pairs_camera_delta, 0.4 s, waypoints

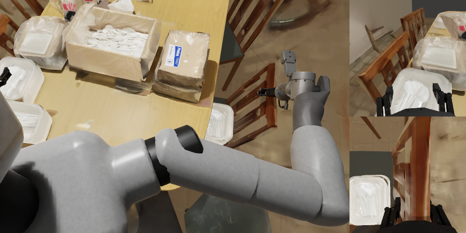R 367 -87 877, 4 -2 100, 99 10 -3, 42. L -646 -159 794, -23 -77 60, 97 -19 13, 72. Camera 858, 5 -38 -92

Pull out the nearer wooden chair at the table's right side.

R: position x=+62 y=+1 z=-10 rotation rx=+0.7 ry=+1.8 rz=+0.3 grip=-42
